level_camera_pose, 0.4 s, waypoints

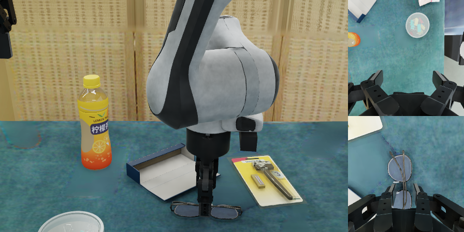R 58 430 610, 0 100 -1, -12 -1 -99, 30. L -256 148 533, 0 100 1, -13 1 -99, 85. Camera 459, 0 39 92, 100 0 0
R514608403500600499488499401030 L436537383500600501487501401085

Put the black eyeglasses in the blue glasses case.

R515608402499600500488500401000
